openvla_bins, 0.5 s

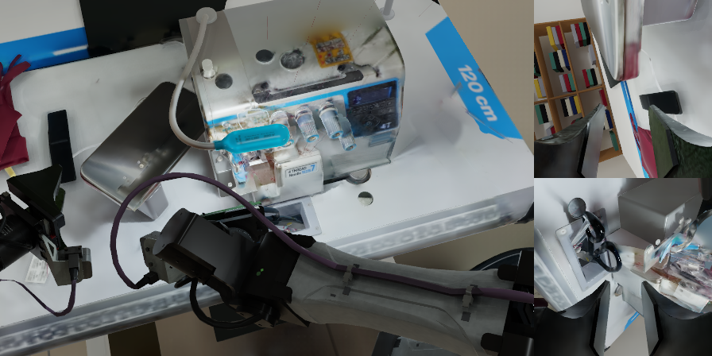R -29 59 722, -22 -26 94, -13 -95 -29, 32. L -314 10 762, 56 -50 66, -18 70 69, 45. Camera 779, 0 -47 -88

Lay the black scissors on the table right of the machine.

131 129 137 125 133 129 95 127 128 116 135 126 128 130
